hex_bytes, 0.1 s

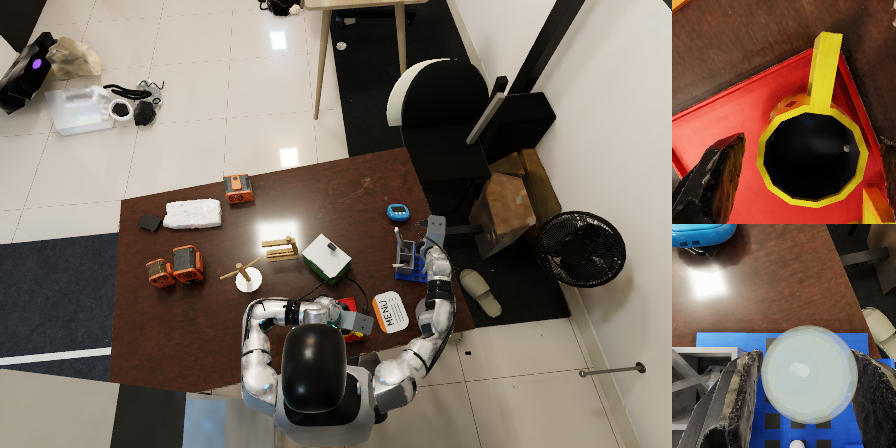R 279 1038 462, 11 74 67, 98 2 -18, 45. L 9 1098 212, 30 95 -12, -35 -1 -94, 77. Camera 1135, -1 89 46, 100 1 0

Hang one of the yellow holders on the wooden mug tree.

7E58058248008008009C37F67FD812800800800000
